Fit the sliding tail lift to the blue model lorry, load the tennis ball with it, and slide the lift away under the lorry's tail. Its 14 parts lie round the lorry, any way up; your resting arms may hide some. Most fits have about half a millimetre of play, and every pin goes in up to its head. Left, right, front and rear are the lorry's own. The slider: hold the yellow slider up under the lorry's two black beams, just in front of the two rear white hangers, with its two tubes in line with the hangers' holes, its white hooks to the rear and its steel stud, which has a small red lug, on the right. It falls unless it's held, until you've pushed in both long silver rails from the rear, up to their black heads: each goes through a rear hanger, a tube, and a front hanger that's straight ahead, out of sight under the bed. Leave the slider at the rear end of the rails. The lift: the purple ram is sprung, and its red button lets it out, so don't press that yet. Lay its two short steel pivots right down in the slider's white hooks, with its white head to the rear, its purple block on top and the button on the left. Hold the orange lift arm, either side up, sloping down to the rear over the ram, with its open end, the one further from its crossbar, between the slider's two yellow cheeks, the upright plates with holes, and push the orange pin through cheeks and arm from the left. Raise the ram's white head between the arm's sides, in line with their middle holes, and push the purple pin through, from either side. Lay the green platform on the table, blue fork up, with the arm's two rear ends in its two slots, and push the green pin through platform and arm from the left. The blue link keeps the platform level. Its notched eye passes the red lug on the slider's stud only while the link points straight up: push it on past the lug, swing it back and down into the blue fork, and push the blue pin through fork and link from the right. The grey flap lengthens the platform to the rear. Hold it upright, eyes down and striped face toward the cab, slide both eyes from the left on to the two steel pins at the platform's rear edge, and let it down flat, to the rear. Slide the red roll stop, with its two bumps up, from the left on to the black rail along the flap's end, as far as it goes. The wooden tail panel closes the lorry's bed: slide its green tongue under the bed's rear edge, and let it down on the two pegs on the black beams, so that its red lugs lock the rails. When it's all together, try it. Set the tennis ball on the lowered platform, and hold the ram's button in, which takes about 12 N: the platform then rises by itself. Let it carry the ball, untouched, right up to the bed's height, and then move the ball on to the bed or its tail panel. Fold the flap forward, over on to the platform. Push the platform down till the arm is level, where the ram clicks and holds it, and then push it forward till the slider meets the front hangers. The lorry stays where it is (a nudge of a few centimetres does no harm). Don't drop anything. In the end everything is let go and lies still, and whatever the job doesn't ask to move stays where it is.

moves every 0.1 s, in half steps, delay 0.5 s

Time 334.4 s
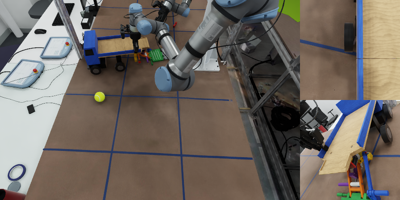C555 R509700571451552430461558571087 L475704508493600503481496598027

L502486500
L502466498
L504448498
L502434496
L500428494
L498436494
L498448494
L498464496
L496476496
L496486496
L496490496
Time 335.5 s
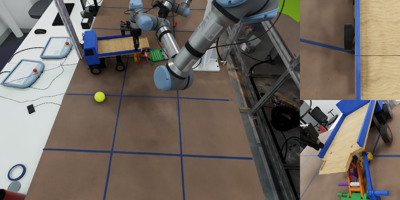C555 R509700571451552430461558571087 L476697508493600503482496598027

L496492496
L496494496
L496496496
L496496498
hold
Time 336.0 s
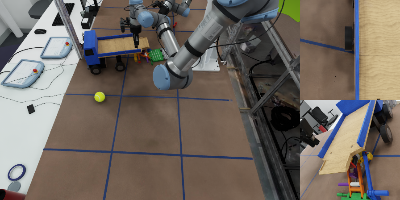C555 R509700571451552430461558571087 L476692508493600503482496598027

hold
hold
hold
hold
R502502508500502496460
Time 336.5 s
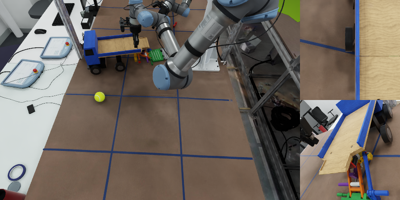C555 R509700571451552430461558571087 L476692507493600503481496598027

R507504516498502494460
R516510539497510482460
R525516561495516472490
R536522590490528456464
R547530616487538441480
R556536636484552425489
R563540651484562413489
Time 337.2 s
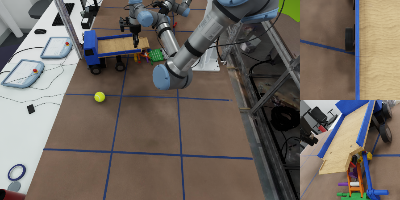C555 R510701571451553430462559571080 L476691507493600503481496598027

R565540655484574405500
R567540657483582403500
R565540655483588403500
R565538651486594405500
R563538649486598407500
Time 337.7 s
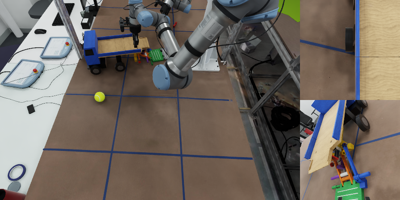C555 R516704585455561435489569572037 L475691507493600503481496598027

R563538647488602410500
R563538649490606414500
R563538649492608416500
R565538651494608422500
R565538653497608426500
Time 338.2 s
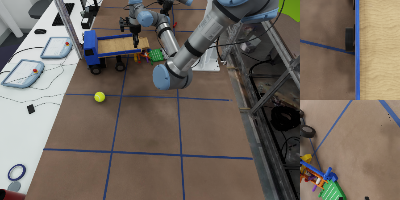C555 R524710606463575444545566559036 L475691507493600503481496598027

R563536645499600436500
R559534639499592444500
R552530622502576456500
R545526606502562466500
R534520583501546476500
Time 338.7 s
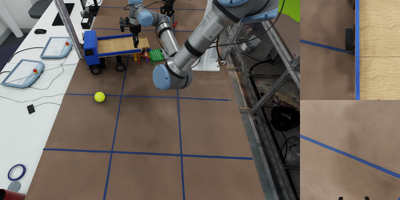C555 R535716630475587458594532512036 L476691507493600503481496598027

R527516563501532482500
R518510541502520490500
R511506526502512494500
R507504516500506496500
R502502510
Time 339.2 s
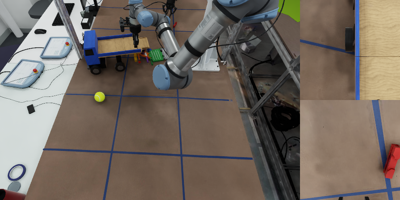C555 R543721649484593467595505469036 L476692507493600503481496598027

R502502506
R500500504
hold
hold
hold
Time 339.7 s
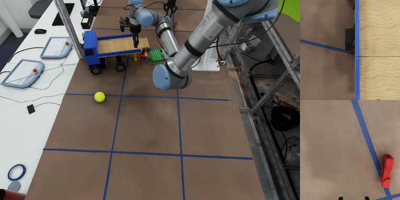C555 R546723655486594469591500459036 L476692507493600503481496598027

hold
hold
R506504496
R514508491
R533516478
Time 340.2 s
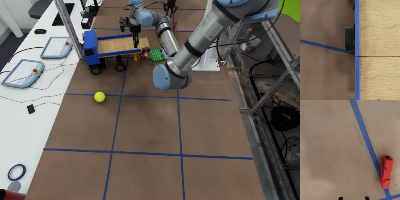C555 R546723656486594469591499458036 L476692507493600503481496598027

R551522470502500500500
R570530457
R584536446
R576546446
R564554449
R540558458
R522562465
R509554472
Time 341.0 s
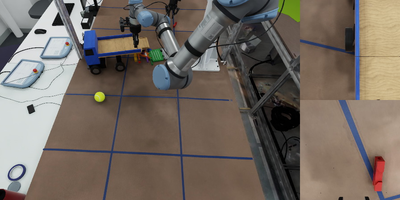C555 R551726652486594469591500458036 L476692507493600503481496598027

R501546478
R499530486
R500520490
R500510494
R500506496
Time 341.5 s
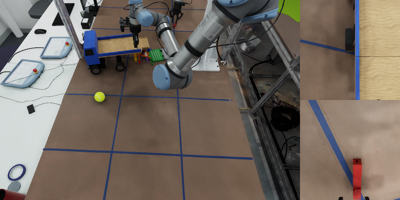C555 R559733646486594469591500458036 L476692507493600503481496598027

R500504498
hold
hold
hold
hold
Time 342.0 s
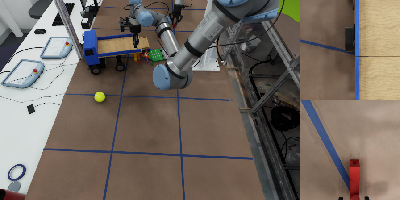C555 R559738644486594469591500458036 L476692507493600503481496598027

hold
R500498500498500500464 L510502498502500500500
R500498500498500500464 L520502495506502500500
R500498500498500500464 L546504492516506497500
L570506489524512497500
R500500500500500500479 L603512483540522494500
R500500502500500500486 L631518478554530491500
R500490502500500500486 L663528472572542489500
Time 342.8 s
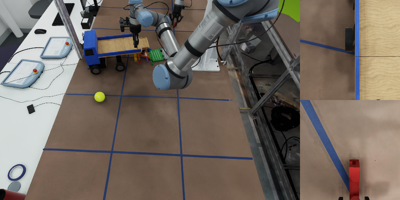C555 R559738643486594469591500458036 L476691507493600503481496598027

R500480502500500500486 L687536469587552484500
R500456500 L707548464595562480500
R500436498 L718556460601570477500
R499428476502492500490 L718564454597574477500
R500424452502486500490 L720574450593576478500
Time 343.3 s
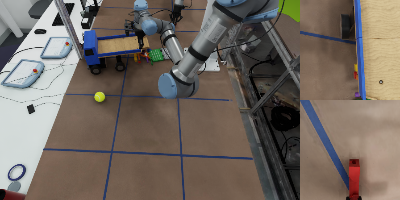C555 R559738643486594468591499458014 L487693505496598519489481598027

R500432408502480500490 L710580446583572480500
R498438368502474500490 L702584444575568482500
R498448330502472500490 L678580448561558485500
R497456300502470500490 L652574453548546490500
R496464282502470500490 L612558463534532492500
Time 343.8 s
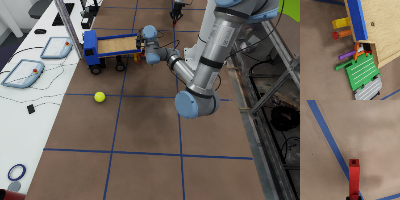C555 R559732642486594468591499459014 L512700502514581557510441580027

R495470272502470500490 L581544474522522495500
R495476266502470500490 L549528486512514497500
R495480264500470500490 L530516493506508498500
R495486264500472500490 L516508495
R495490264500472500490 L510504498
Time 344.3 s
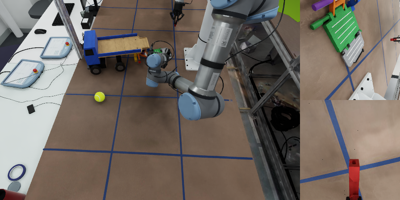C555 R559723622491594468596500471014 L538711496540556573525417550027

R495496264500472500490 L506502500
R495502264500472500490 L504502500
R493506262500470500490
R493510262500470500490
R491518270500470500490
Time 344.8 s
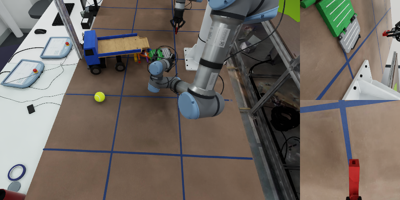C555 R558721588495594467599500486013 L545715494546550574527413542027

R490522278498470500490
R489530302498470500490
R488536326498470500490
R484544371498474500490
R482552409498476500490
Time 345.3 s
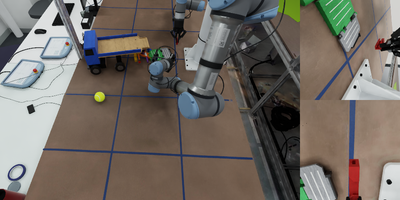C555 R557722552500594467600500501013 L546715494546550573527413542027

R479556447498484500490
R479560477498488500490
R482554493500494500490
R484546503
R490532502
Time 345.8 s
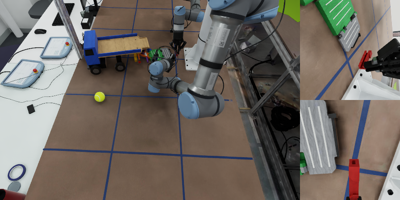C555 R555727524505594467599500516013 L546715494546550573527413542027

R494518502
R496510500
R498504500
hold
hold
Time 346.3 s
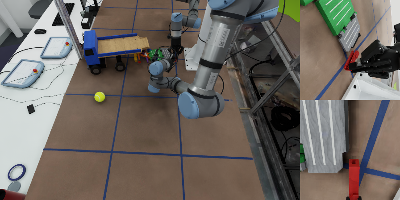C555 R552735520507594467598500521013 L546715494546550573527413542027

hold
hold
R498500500
R496500500
R494500502
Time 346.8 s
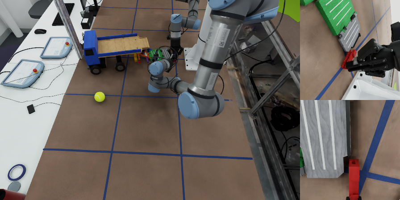C555 R552737521507594467598500522013 L546715494546550573527413542027

R494502502
R494502502
R494502502
R494502504502498498490
R494502504
R494502504
R496502504
R496502506
R498502504
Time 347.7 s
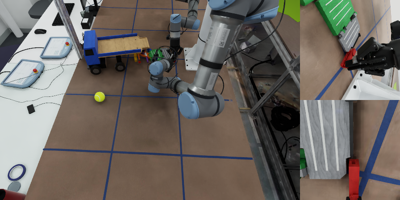C555 R551737521507594467598500522013 L546715494546550573527413542027

R498502506
R498502508
R498504508
R498504510
R498504510
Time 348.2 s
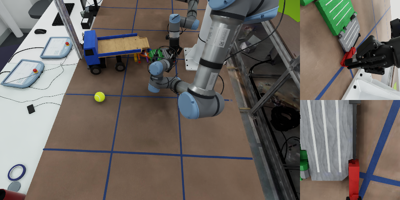C555 R550737521508594467597499522013 L546715494546550573527413542027

R498504510
R498504510
R498502510
R500500508
R500500508
R498500508
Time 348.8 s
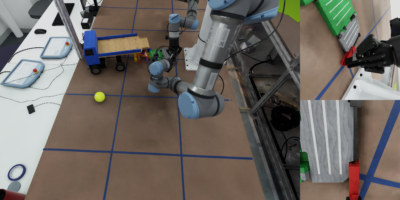C555 R550738522509594467597499523013 L546715494546550573527413542027

R498500508
R498500506
R498500506
R498500504
R500500504
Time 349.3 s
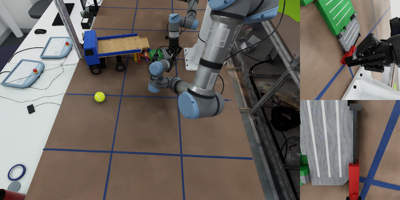C555 R550738523509594468597499523013 L546715494546550573527413542027

hold
hold
hold
hold
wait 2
R500500502
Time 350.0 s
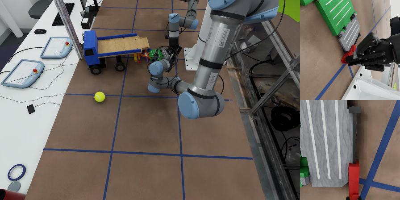C555 R549738524509594468597499523013 L546715494546550573527413542027

R498498504
R498498510498502500490
R497496514
R495496520
R493496524
R493498526
R493498528
R493498528
R493498528
R493498530
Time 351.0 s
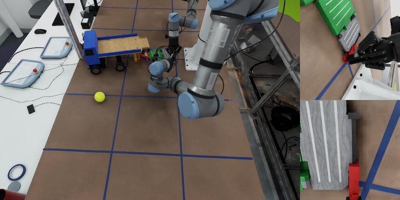C555 R549738526508594467598499522013 L546715494546550573527413542027

R493498530
R491500530
R492500532
R493500528
R493500528
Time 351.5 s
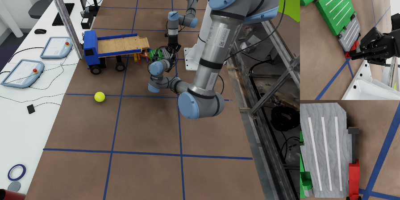C555 R548737530508594467598499522013 L546715494546550573527413542027

R493500526
R493498526
R493498524
R493498524
R495498520
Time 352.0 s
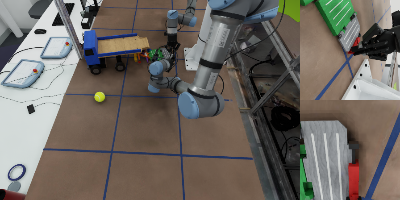C555 R547737534508594467598499521013 L546715494546550573527413542027

R495500516
R496500510
R498500504
hold
hold
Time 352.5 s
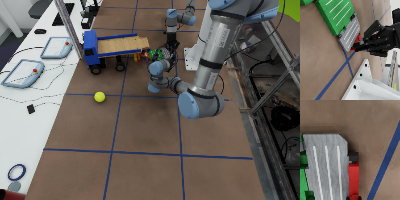C555 R546737538508594467598499522013 L546715494546550573527413542027

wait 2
R498500500500500500520 L500500500500500500540
R498500500500500500520 L500500500500500500540
R498500500500500500520 L500500500500500500540
R498500500500500500520 L500500500500500500540
R500500500500500500511 L500500500500500500540
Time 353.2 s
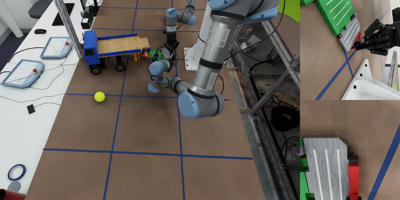C555 R546737540508594467598499522013 L546715494546550573527413542027

L500500500500500500533
L500500500500500500519
L500500500500500500520
L500500500500500500512
hold
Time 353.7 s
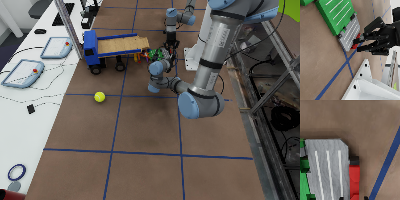C555 R546737540508594467598499522034 L546715494546550573527413542061

hold
hold
hold
hold
hold
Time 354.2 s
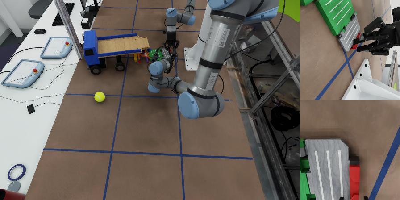C555 R546737540508594467598499522033 L546715494546550573527413542087

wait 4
R500494502
R498486504
R497468512
R495450518
R493440522
R493434524
R493444522
R495454518
R495468512 L492500494
R496480508 L484502491500498502500
R496488504 L459504476496494504500
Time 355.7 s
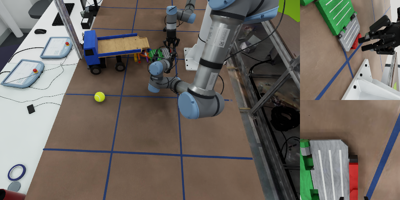C555 R546732541508594467598499522033 L546715494546550573527413542086

R498494502 L436504465494492508500
R498496502 L401508447489486513500
L373510430483480517500
L342512415477474523500
L321514402471470527500
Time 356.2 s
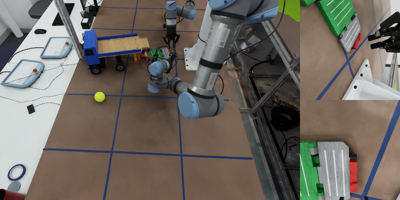C555 R545726544508594467598499522033 L545715493546550574527413542086

L307514395467466532500
L299514389462464534500
L294514386458462536500
L292514384454460536500
L290514382450460536500
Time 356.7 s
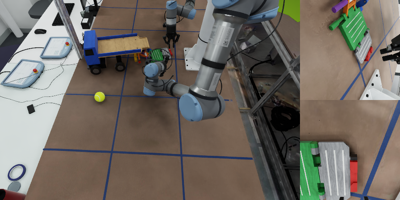C555 R545725544508594467598499522033 L530717485536558573529418550086

L290514380448462534500
L292514378445464533500
L292514378443466531500
L294512380443468527500
L294510380443468523500
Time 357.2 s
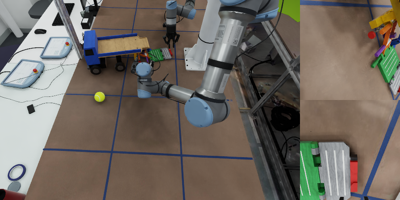C555 R545725544508594467598499522033 L500719469511576564530436571086

L298510381445470519500
L302510383449472514500
L319510392455478512500
L333508402460480508500
L360506418468486505500
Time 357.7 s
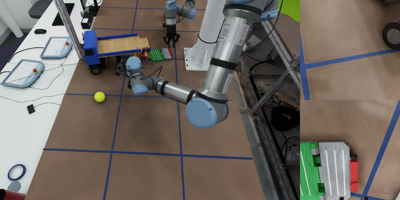C555 R545725544508594467598499522033 L468722452487591540523464590086

L381504432474488503500
L409502448482492503500
L432502461488494503500
L455500476492496500500
L473500485
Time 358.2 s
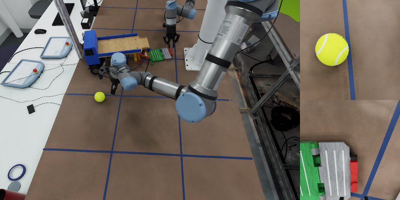C555 R545725544508594467598499522033 L440724435476596513512490599086

L486500493
L492498496
L496498498
L496498500
hold
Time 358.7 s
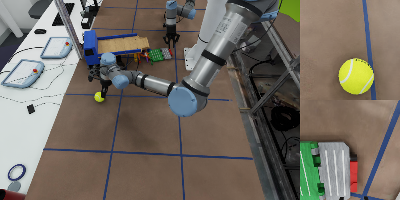C555 R545725544508594467598499522033 L427725427474597503508499600086

hold
hold
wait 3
L494506500
L488510501
L468522503500496502500
